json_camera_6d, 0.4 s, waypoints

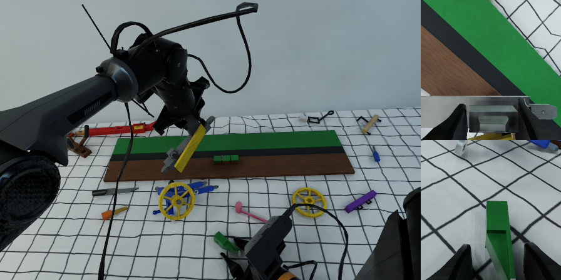R 43 224 540, -58 -15 80, 71 -57 41, 34. L -49 -45 600, 12 36 92, 67 -72 19, 31. Camera 550, -5 -72 -70
{"right": {"position": [0.043, 0.224, 0.540], "rotation": [-0.395, -0.808, -0.437, 0.714, -0.569, 0.408], "gripper": 0.034}, "left": {"position": [-0.049, -0.045, 0.600], "rotation": [-0.736, -0.591, 0.329, 0.665, -0.721, 0.194], "gripper": 0.031}}

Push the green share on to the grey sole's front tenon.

{"right": {"position": [0.033, 0.214, 0.550], "rotation": [-0.375, -0.796, -0.476, 0.722, -0.573, 0.388], "gripper": 0.035}, "left": {"position": [-0.049, -0.045, 0.600], "rotation": [-0.736, -0.591, 0.329, 0.665, -0.721, 0.194], "gripper": 0.021}}
